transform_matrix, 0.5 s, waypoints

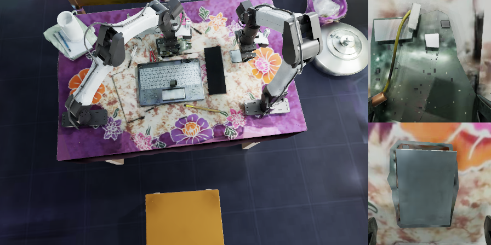R 274 -328 51, -1 0 -100, -100 -10 1, 98. L 354 -19 19, -1 -29 -96, -100 -2 1, 84. Camera -312 -16 987, 26 -2 -96, -7 -100 0
right matrix: 0.098 -0.995 -0.005 0.274 -0.995 -0.098 -0.003 -0.328 0.002 0.005 -1.000 0.051; gripper: 0.098
left matrix: 0.023 -1.000 -0.009 0.354 -0.957 -0.019 -0.288 -0.019 0.288 0.015 -0.958 0.019; gripper: 0.084

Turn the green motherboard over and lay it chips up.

left matrix: 0.019 -1.000 -0.008 0.354 -0.956 -0.016 -0.294 -0.020 0.293 0.014 -0.956 0.023; gripper: 0.073
